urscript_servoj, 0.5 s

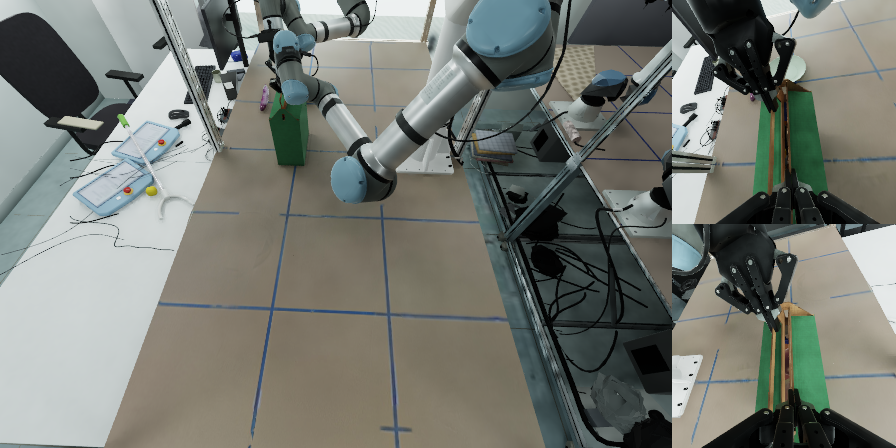R joints 60 -36 74 -74 154 -24, 635 -74 318, -16 50 -85, 98 -2 -20, 3. L joints -53 -139 -89 -114 -130 22, 608 39 321, 16 -50 -85, -98 3 -20, 4. Camera 388 1115 996, 1 -56 -83, -100 -3 1
servoj([1.0437, -0.6249, 1.2867, -1.2900, 2.6887, -0.4236]) # right
rq_move(245) # right
servoj([-0.9183, -2.4246, -1.5447, -1.9892, -2.2762, 0.3764]) # left
rq_move(245) # left

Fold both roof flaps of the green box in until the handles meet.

servoj([1.0392, -0.6219, 1.2653, -1.2825, 2.7042, -0.4224]) # right
rq_move(255) # right
servoj([-0.9043, -2.4102, -1.5414, -2.0215, -2.2503, 0.3718]) # left
rq_move(255) # left
